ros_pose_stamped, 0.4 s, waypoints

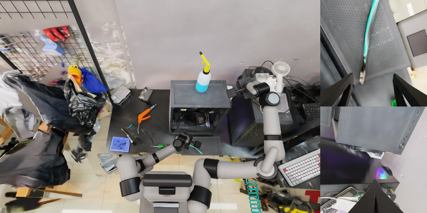R 490 -400 573, 42 7 -90, 85 32 42, 0. L 349 -160 83, 3 -22 -98, -90 41 -12, 56. Camera -107 11 1437, 50 2 -87, 2 -100 -2
right_pose: {position: {x: 0.4897, y: -0.4001, z: 0.5729}, orientation: {x: 0.562, y: 0.797, z: 0.155, w: 0.157}}
right_gripper: {position: 0.0000}
left_pose: {position: {x: 0.3494, y: -0.1596, z: 0.0832}, orientation: {x: 0.534, y: -0.839, z: 0.099, w: 0.047}}
left_gripper: {position: 0.0559}

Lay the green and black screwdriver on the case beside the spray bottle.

right_pose: {position: {x: 0.4896, y: -0.4002, z: 0.5728}, orientation: {x: 0.562, y: 0.797, z: 0.154, w: 0.157}}
left_pose: {position: {x: 0.3419, y: -0.0459, z: 0.0798}, orientation: {x: 0.651, y: -0.728, z: 0.164, w: 0.139}}
left_gripper: {position: 0.0564}
